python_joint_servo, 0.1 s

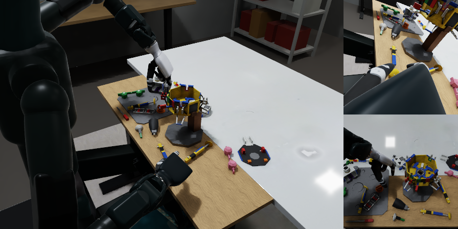R joints 12 -38 6 -24 -28 -6 14, 312 -205 84, 40 84 -37, 90 -26 36, 23, tips -30 60 214, -22 99 207, -28 67 143, -46 80 131, -69 90 130. L joints -106 37 -126 1 -35 4 -6, 439 82 151, -29 -26 -92, 91 -39 -17, 61, tips 3 51 219, -2 129 214, 16 74 153, 34 84 140, 58 94 142. Camera -34 -789 747, 42 69 -58, 85 -52 -1
right.servo_j([0.207, -0.669, 0.108, -0.419, -0.485, -0.112, 0.249])
right.gripper.move(0.023)
right.move_thumb(-0.030, 0.060, 0.214)
right.move_index(-0.022, 0.099, 0.207)
right.move_middle(-0.028, 0.067, 0.143)
right.move_ring(-0.046, 0.080, 0.131)
right.move_little(-0.069, 0.090, 0.130)
left.servo_j([-1.853, 0.648, -2.193, 0.024, -0.612, 0.072, -0.110])
left.gripper.move(0.061)
left.move_thumb(0.003, 0.051, 0.219)
left.move_index(-0.002, 0.129, 0.214)
left.move_middle(0.016, 0.074, 0.153)
left.move_ring(0.034, 0.084, 0.140)
left.move_little(0.058, 0.094, 0.142)

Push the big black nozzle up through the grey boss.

right.servo_j([0.221, -0.664, 0.102, -0.409, -0.484, -0.128, 0.231])
right.gripper.move(0.030)
right.move_thumb(-0.030, 0.061, 0.214)
left.servo_j([-1.776, 0.606, -2.186, 0.094, -0.708, 0.095, -0.135])
left.gripper.move(0.067)
